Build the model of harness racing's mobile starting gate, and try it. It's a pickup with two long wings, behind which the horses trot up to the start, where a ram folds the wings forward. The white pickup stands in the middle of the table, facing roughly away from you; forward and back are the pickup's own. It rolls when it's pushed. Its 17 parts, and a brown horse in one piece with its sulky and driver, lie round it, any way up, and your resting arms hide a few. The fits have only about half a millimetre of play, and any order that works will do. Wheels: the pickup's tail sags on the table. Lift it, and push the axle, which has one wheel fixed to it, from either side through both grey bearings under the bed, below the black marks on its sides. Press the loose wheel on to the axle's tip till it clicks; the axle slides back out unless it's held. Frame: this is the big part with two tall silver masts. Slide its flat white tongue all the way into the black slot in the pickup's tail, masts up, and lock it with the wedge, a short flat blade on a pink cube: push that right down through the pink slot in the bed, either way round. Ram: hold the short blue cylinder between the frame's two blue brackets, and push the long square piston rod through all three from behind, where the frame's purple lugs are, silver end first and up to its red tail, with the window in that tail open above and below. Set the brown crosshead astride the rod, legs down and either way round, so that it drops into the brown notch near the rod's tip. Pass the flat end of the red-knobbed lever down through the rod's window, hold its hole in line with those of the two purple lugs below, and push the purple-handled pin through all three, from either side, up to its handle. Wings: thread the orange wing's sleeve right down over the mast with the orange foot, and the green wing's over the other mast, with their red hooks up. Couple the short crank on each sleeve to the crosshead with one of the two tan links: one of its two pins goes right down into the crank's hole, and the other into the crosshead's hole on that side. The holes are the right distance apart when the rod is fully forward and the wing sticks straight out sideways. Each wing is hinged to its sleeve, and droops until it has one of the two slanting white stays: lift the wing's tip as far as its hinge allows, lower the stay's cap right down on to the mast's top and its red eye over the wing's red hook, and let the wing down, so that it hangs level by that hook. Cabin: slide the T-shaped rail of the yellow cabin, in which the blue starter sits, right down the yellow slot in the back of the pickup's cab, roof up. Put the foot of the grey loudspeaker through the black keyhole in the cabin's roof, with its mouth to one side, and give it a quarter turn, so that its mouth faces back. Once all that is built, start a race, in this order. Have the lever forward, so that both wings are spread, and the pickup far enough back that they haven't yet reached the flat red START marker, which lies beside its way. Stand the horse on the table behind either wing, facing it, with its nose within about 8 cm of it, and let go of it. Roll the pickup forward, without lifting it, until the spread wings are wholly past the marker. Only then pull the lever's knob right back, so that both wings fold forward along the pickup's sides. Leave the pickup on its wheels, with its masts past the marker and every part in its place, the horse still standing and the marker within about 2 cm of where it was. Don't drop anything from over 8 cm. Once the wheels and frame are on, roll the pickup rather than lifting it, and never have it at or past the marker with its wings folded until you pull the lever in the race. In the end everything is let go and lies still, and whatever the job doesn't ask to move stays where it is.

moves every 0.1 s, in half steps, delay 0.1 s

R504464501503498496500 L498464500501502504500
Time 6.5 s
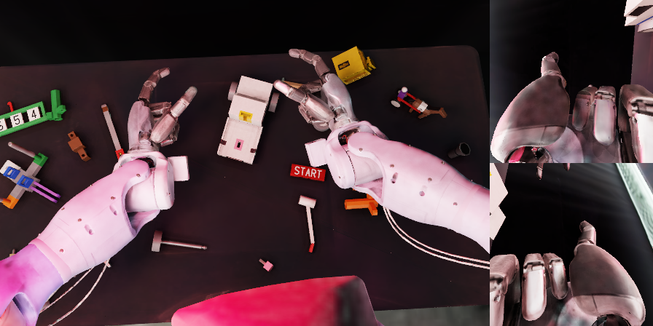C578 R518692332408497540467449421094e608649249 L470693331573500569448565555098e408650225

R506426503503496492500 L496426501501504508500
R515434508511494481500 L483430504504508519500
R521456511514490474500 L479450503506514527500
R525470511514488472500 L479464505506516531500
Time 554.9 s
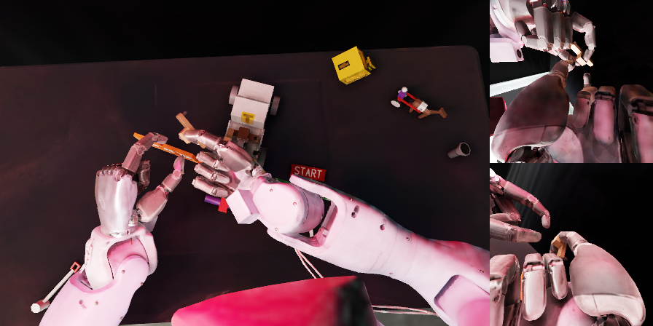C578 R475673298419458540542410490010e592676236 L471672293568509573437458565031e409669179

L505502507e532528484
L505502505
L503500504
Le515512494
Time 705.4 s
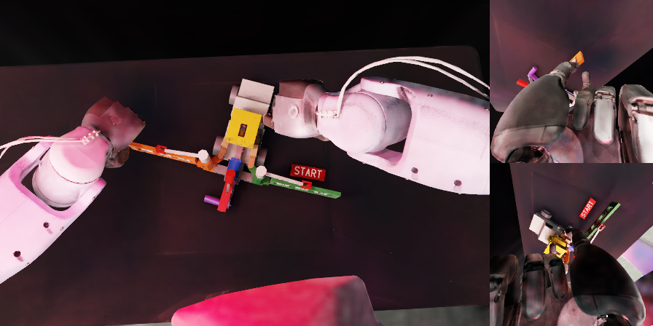C578 R525683311511594534592504460036e600597256 L443704304480598510519494598016e395629216

R526510499500506500500
R526510499500506500500
R526510499500506500500
R526510499500506500500
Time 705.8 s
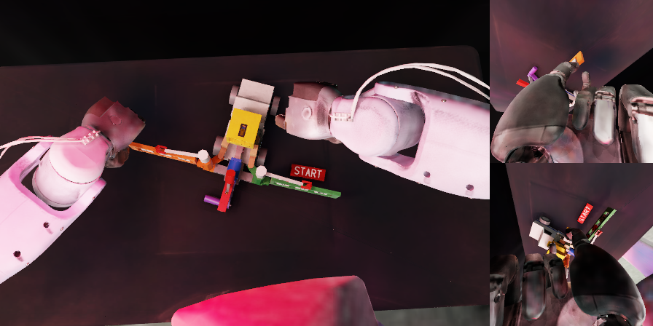C578 R530685311512594533590504456036e604598254 L443704304480598510519494598016e395629216

R526510499500508500500
R526510499500508500500
R527510497500506500500
R527510497500506500500
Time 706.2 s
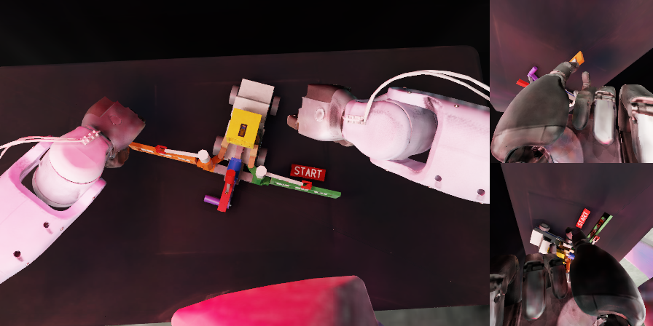C578 R536687311514594532587504451036e607599252 L443704304480598510519494598016e395629216

R524508499500506500500
R524508499500506500500
R526510499500506500500
R526510499500506500500
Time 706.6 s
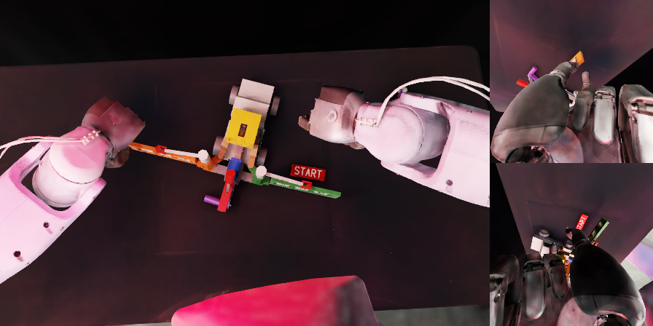C578 R541689310515594531585504447036e610600250 L443704304480598510519494598016e395629216

R526510499500506500500
R524510499500506500500
R524510499500506500500
R526508499500506500500
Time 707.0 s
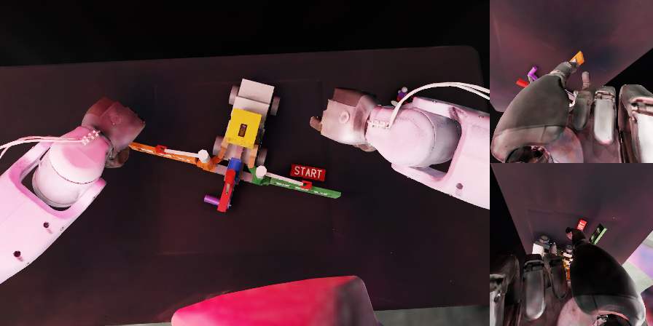C578 R547691310516594530582504443036e613602248 L443704304480598510519494598016e395629216

R526508499500506500500
R524510499500506500500
R525510497500506500500
R525510497500506500500
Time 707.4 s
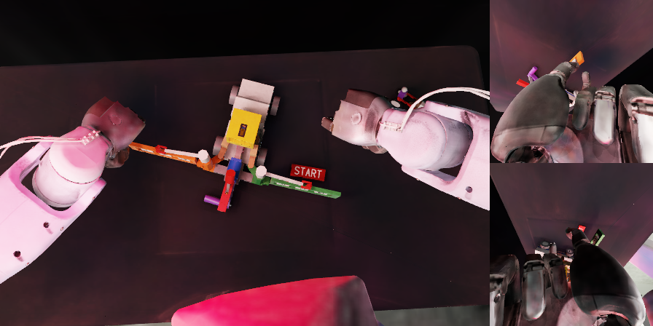C578 R552693310518594529580503440036e616603246 L443704304480598510519494598016e395629216

R526510499500506500500
R526510499500506500500
R526510499500506500500
R524510499500506502500
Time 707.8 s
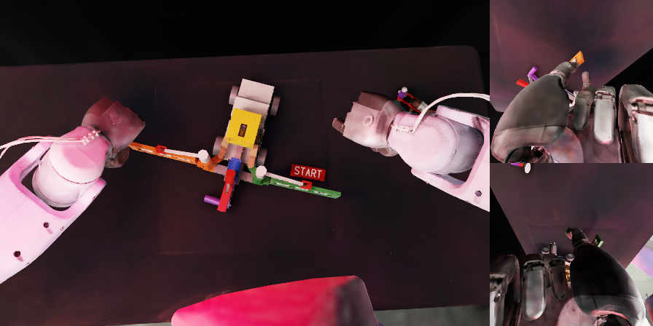C578 R558696309519594528577503436036e619604243 L443704304480598510519494598016e395629216

R524508499500506502500
R524508499500506500500
R526510499500506500500
R526510499500506500500
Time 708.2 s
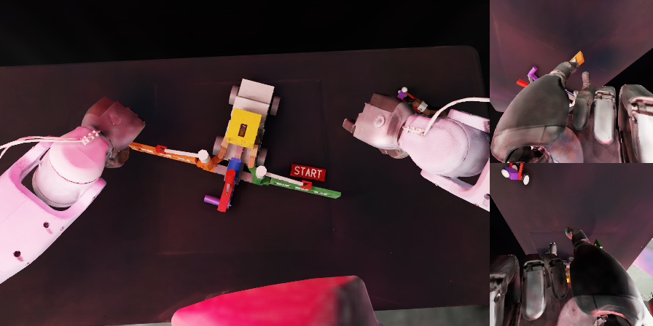C578 R563698309520594526574503433036e621606241 L443704304480598510519494598016e395629216

R524510499500506500500
R526510499500506500500
R526510499500506500500
R524508499500506500500
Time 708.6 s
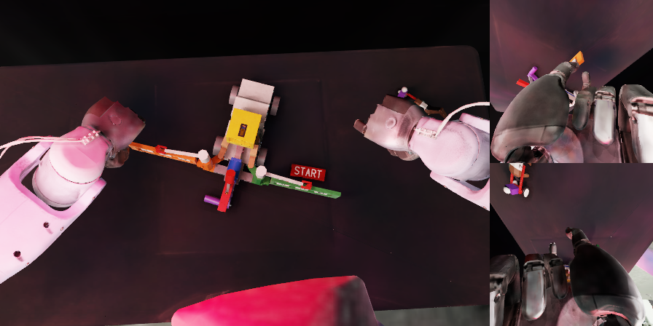C578 R569700308521595525571503429036e623607238 L443704304480598510519494598016e395629216

R524508499500506500500
R526510499500506500500
R526510499500506500500
R526510499500506500500
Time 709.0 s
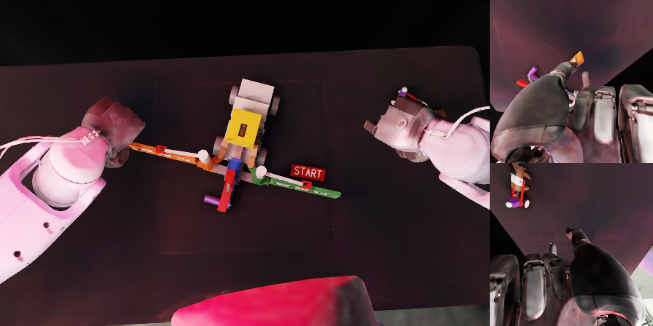C578 R574702308522595524567503426036e625609236 L443704304480598510519494598016e395629216

R526510499500506500500
R524510499500506500500
R524508499500506500500
R526510499500506500500
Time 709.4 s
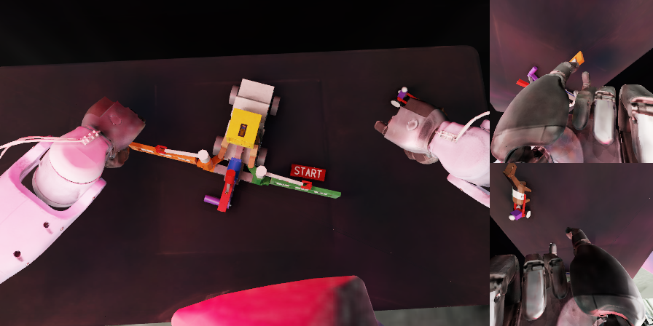C578 R580704308523595522564503423036e627610234 L443704304480598510519494598016e395629216

R526510499500506500500
R524510499500506500500
R524510499500506500500
R527510497500506500500
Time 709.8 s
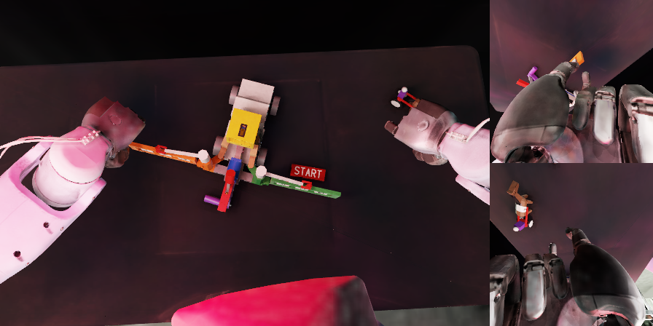C578 R585706307524595521560503420036e628611232 L443704304480598510519494598016e395629216

R527510497500506500500
R526510499500506500500
R524510499500506500500
R525510497500506500500
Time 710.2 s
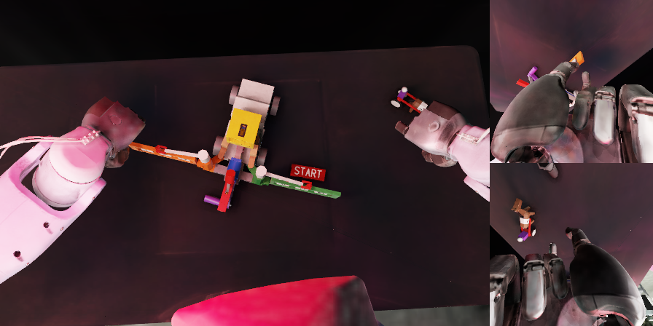C578 R591708307525595520556503417036e629613230 L443704304480598510519494598016e395629216

R527510497500506500500
R526512499500506500500
R524512499500506500500
R525510497500506502500
